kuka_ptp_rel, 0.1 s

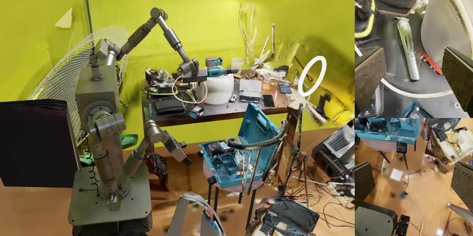R joints 102 -105 -71 -141 18 114 -5, 353 -306 317, 55 16 -82, 27 -96 0, 75. L joints -45 68 42 -94 -120 81 -153, 510 307 386, 11 61 -78, 99 -8 8, 55. Camera 142 -1491 1376, 12 82 -56, 99 -14 0

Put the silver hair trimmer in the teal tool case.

R: GRIP(73.3)
L: PTP_REL {A1 0.02, A2 0.95, A3 1.03, A4 -0.26, A5 -0.55, A6 -1.51, A7 -0.33}
L: GRIP(54.3)
